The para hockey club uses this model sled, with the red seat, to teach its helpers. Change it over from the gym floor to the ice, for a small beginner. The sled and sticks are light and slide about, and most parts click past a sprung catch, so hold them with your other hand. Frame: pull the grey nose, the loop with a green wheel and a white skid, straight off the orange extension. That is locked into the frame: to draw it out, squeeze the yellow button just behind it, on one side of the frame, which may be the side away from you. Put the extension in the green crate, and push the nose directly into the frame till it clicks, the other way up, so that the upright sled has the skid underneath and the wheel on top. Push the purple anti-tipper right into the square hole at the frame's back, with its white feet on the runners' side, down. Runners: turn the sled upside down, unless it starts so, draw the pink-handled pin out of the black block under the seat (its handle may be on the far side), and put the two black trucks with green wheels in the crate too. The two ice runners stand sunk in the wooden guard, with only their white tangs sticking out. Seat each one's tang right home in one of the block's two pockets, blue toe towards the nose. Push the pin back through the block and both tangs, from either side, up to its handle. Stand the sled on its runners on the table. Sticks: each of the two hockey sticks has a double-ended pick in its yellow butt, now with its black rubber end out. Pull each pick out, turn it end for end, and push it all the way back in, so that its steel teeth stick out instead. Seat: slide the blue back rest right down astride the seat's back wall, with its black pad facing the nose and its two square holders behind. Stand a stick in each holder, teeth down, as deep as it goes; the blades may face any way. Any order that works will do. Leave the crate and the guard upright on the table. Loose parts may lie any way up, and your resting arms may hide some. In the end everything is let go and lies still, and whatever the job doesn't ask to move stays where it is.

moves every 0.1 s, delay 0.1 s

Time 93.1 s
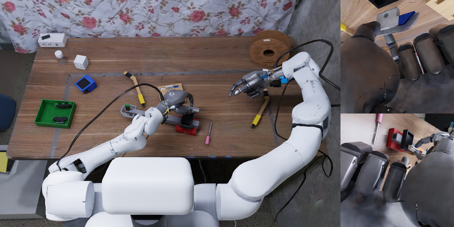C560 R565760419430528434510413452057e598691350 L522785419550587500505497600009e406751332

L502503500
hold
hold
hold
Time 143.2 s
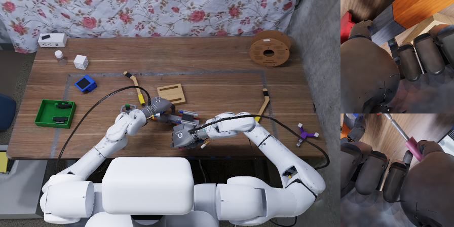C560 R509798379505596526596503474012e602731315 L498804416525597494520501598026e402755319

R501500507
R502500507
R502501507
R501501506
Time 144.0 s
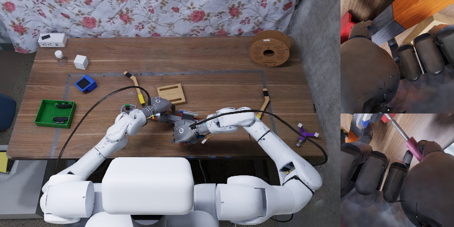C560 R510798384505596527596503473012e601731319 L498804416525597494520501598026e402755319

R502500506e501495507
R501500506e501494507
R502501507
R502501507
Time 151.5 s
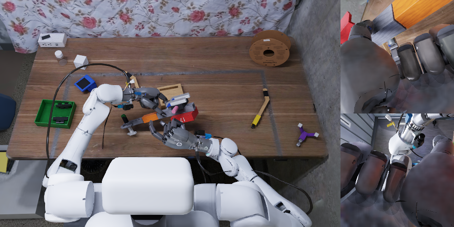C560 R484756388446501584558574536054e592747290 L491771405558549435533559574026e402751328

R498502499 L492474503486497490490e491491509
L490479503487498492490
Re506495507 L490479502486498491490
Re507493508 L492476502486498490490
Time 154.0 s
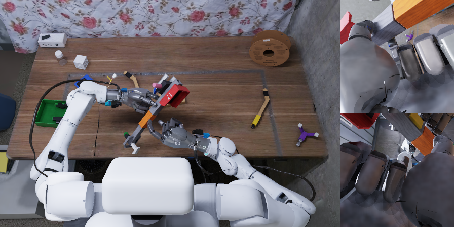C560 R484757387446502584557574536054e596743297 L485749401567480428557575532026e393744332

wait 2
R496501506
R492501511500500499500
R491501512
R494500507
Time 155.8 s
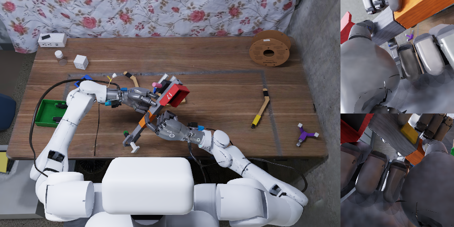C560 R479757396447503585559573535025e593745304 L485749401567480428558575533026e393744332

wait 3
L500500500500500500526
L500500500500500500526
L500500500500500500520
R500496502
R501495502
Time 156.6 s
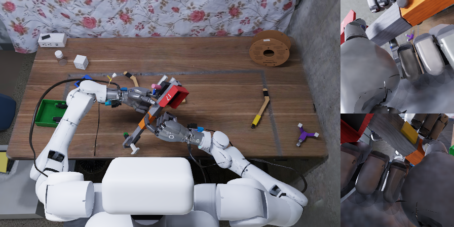C560 R478759395446504584559573534025e593745304 L485748401567480428558575533047e393744332

R501496502
R501497501
R500498501 L489504510
L479507521
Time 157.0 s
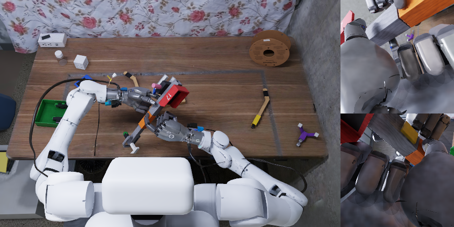C560 R478758395447503584559573534025e593745304 L483749401566480428558575532047e393743334

L480506523
L478504517506499506500e485481511
L472505512512500511500e476476506
R505502502495503500490e508493499 L468505509514500514500
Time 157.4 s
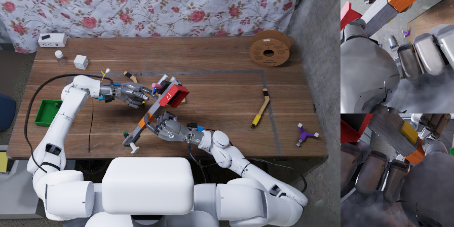C560 R478758395447503584559573535025e594745304 L474751409568491427552576539047e389738337

R511504505489507500490e512489494 L471503506514500513500
R514508503486508500490 L473502504515501513500
R514510502485508501490 L472501504515500513500e475476494
R515510503484509501490 L472500504514500513500e474474492
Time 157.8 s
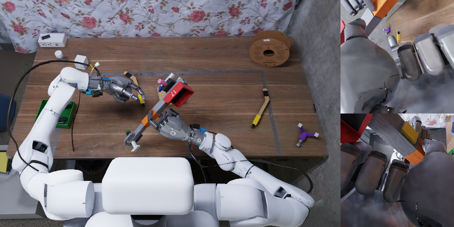C560 R484759398457518588561578513025e598741301 L463752411567518428539574555047e381730335

R516509504484510501490 L471504502514501514500
R515509503485509501490 L473503503514501513505
R514509503485509500490 L473502503514500513505
R513509503484509500490 L472503502514500513500
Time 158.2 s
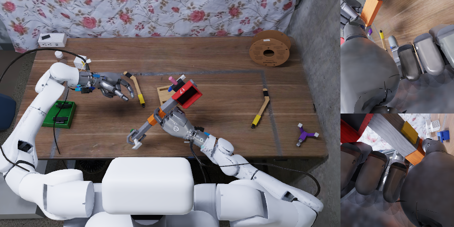C560 R490763401470538587559579485025e601737297 L451754413560545434525568569051e373722331

R512508503485509501490 L472503502514501513500
R509509504485509501490 L472504502514501513500
R507510504485509501490 L473503502514500513500e484480481
R504510504485508501490 L473504501514500513500e485481480
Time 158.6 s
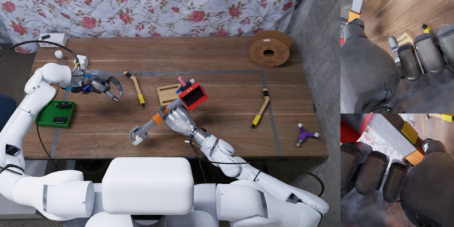C560 R495767404482557580554574459025e603735296 L440755414550568446513555582051e367715325

R503510504485509501490 L472504501514501513500
R499509505485509501490 L472504500514501513500
R497508506485509502490 L472505501514500513500
R494509506485509502490 L473506500513500513505e493493477
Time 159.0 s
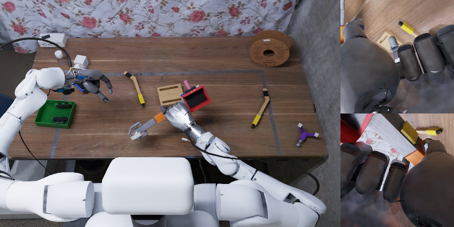C560 R497772407492575566545562436025e600739297 L429756416535586463505538592051e362708316

R491511505486509502490 L473506499513501513505e496499477
R488511505486508502490 L476504499513501512500
R487511506485509502490 L473504499513500513500
R485512507485509502490 L473506499513500513500e500514474
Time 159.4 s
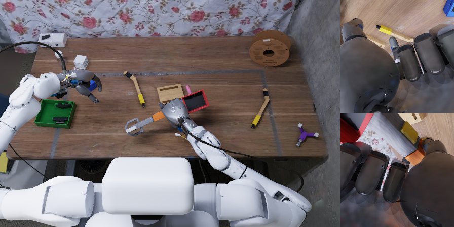C560 R494778409499588548533546417025e591747302 L417757418517597482500518598055e360707307

R482513507486509502490 L475507499513501512500e504530474
R482514507486509501490 L482504498511501508500
R481514507485509501490 L484502499509500507500
R481514508485509502490 L491502499505500504500e504517490
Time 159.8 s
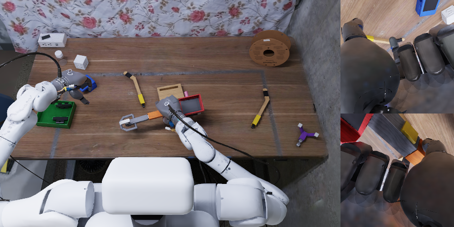C560 R488784411503596527520526405025e577755310 L407759419500600499499501600055e361713299

R481514509486509502490 L499502497e505516496
R482516508486510501490 L502499499
R483515508487509500490 L501498501
R488510505492505500490
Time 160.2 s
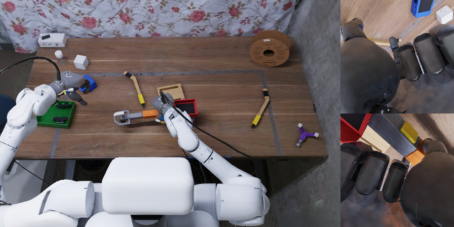C560 R482791414503600505505505400025e564758318 L407759418500600500499500600055e362717297

R494510503497502500490 Le503508501
R498513501 Le504510501
R498514500499500499490
R498512499
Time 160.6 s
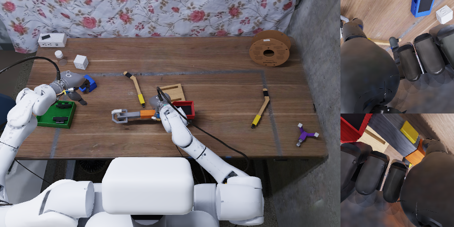C560 R480794415503600502502502400025e559759320 L407759418500600500499500600055e363719297

R498510499499500500490
R498510499
R499510499498500499490
R499510499e501499503
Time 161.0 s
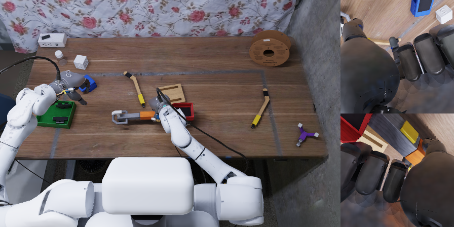C560 R480798415503600500502500400025e558759320 L407759418500600500499500600055e363719297

R498507499
R500504499
R501503499 Le502505501
R501502500 Le502505501
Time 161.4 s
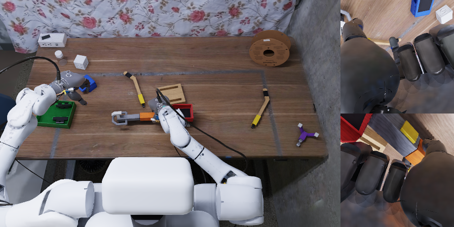C560 R480799415503600499501499400025e558759321 L407759418500600500499500600055e363719297

R500502500
R500502500
hold
hold
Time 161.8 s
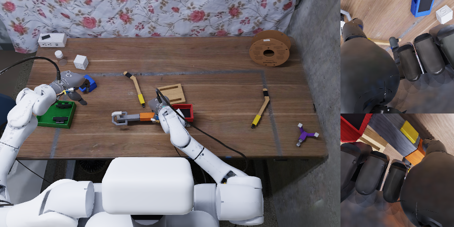C560 R480799415503600499502499400025e558759321 L407759418500600500499500600055e363720297

hold
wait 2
R501503500500501499490
R501506500500501498490
R500507499499501497490
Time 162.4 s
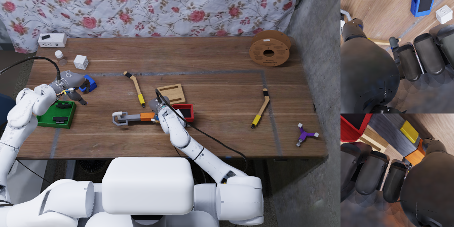C560 R480801415505600500501500400025e558759321 L407759418500600500499500600055e363720298

R499507499499501497490
R499504500
R499505499
R499506499
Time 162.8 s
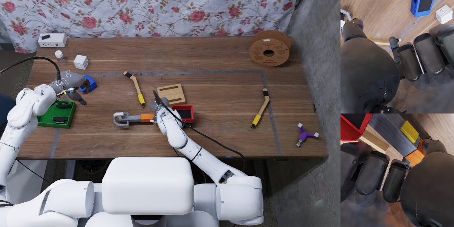C560 R480803416508600500501500400025e557759321 L407759418500600500499500600055e363720297

R499506498
R499504497
R500503497
R500503497
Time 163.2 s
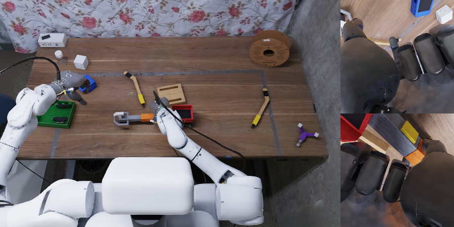C560 R480803416507600500500500400025e557759321 L407759418500600500499500600055e363721298

R500503497
R499503497
R500503498
R500502498
R500502498
R500502499
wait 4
R500501499499500500528 L514507499
R500501499499500500528 L527514499
R500500500500500500521 L525513498
R499497502 L525513498499500499500
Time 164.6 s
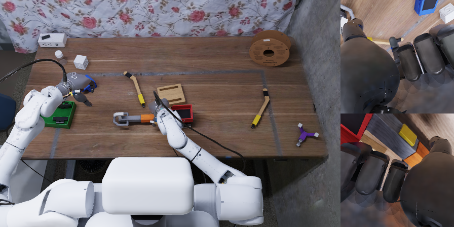C560 R480805415508600498500498400047e557759321 L414763418500600500499500600055e364722299

R499497501 L528515500
R500498501 L536517498500500498500
R500488501 L536518497
R501477501 L536518497
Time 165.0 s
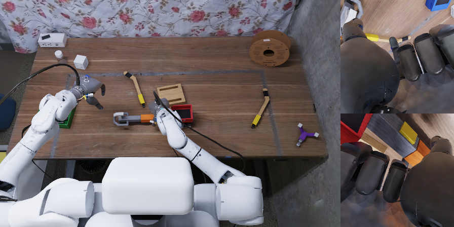C560 R480803414508600498500498400047e557759321 L425769418500600500497500600055e366726302

R501470503 L536518497
R512477504501500502509 L536517498499500498500
R522486503501499504509 L536518497
R529492502501499504505 L536518498
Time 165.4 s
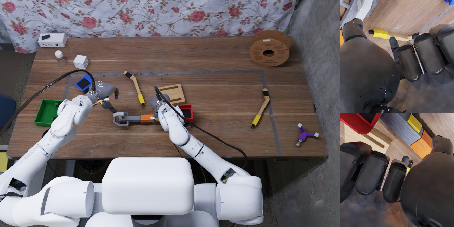C560 R483794415504600499502499400054e560757322 L438776418501600500497500600055e371732307

R518496501e522495497 L537518497
R507498501e511496502 L537517497
L536518497499500498500
L535519497
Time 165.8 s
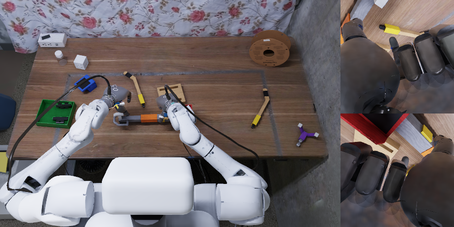C560 R488793415503600499502499400055e566756321 L452783417502600501497499600055e378740311

L532518497
L528515497498500498500
L522512498
L511508499
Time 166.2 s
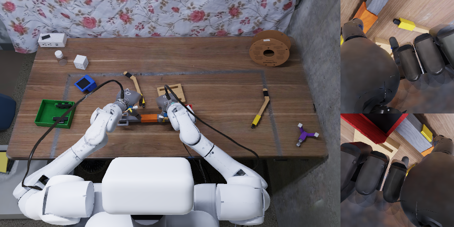C560 R488793415503600499502499400055e566756321 L463788417504600499497501600055e385746314

L509507499
L508506501
Re505496504 L510506499
Re505496505 L507506500
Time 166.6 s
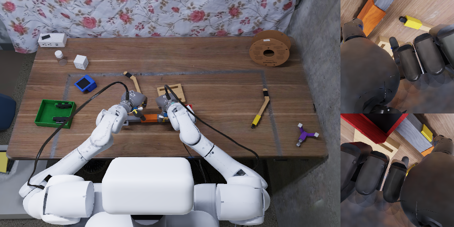C560 R488793415502600499502499400055e567756321 L467790416504600499497501600055e388748315

L506505500
L506505500
L506505500
L506505500
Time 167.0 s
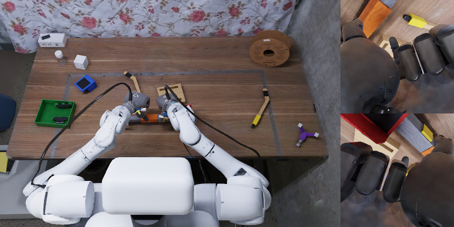C560 R488793415503600500502500400055e568755322 L470792416504600499497501600055e390749315

L503503500
hold
L498501500
L498501501
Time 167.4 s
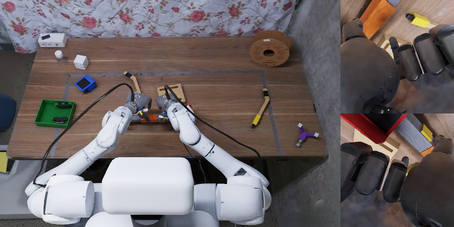C560 R488793415503600500502499400055e568755322 L470793416504600499497501600055e391750315

L498501501
L499501500
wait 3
R500508501 L500509500
R500514501500499500500 L500516500
R500517498 L501518497
R501512498 L502512497
R500510499500499499493 L501510498500500500493
